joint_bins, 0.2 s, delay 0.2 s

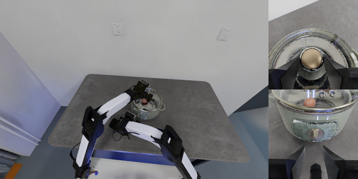R joints 65 127 101 -59 56 86, 326 30 98, 74 -33 -58, -41 -91 0, 33. L joints -37 120 109 -28 -1 0, 483 -47 192, 60 -44 -66, -58 -81 1, 45. Camera -60 17 828, 68 5 -73, 9 -100 2

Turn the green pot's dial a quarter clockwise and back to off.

128 128 129 127 128 128 93 128 128 125 131 128 128 111
